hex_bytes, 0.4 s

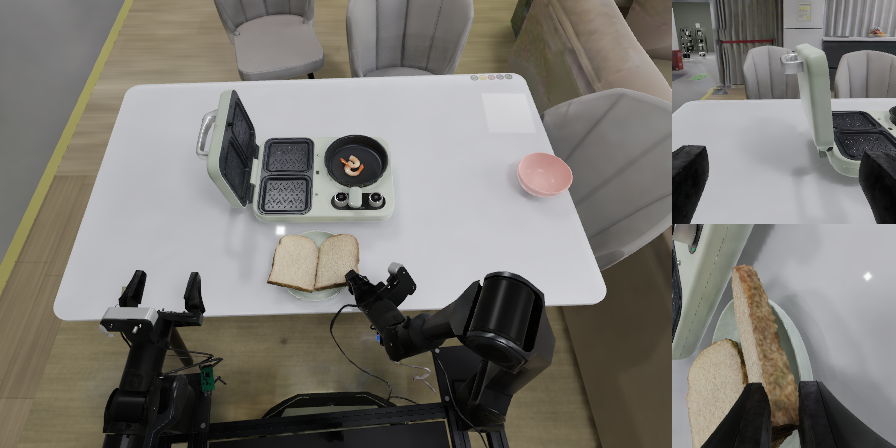R 27 836 348, -38 55 75, 49 80 -34, 11. L -321 687 291, 3 1 100, 100 3 -3, 83. Camera 884, -1 86 51, 100 2 0

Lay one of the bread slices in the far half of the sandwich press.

8497337938A97FB862E84800800800800800800000
